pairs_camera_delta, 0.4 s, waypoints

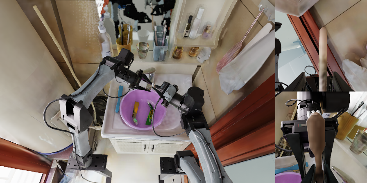R 81 -18 659, -76 -49 42, 55 -83 2, 10. L 58 -21 711, 86 45 24, 45 -89 7, 34. Camera 873, -1 -57 -82

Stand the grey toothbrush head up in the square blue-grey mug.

R: position x=+13 y=-5 z=-14 rotation rx=+0.3 ry=+0.1 rz=+0.0 grip=-10 | L: position x=-60 y=-8 z=-2 rotation rx=+8.8 ry=-2.5 rz=+4.1 grip=+1
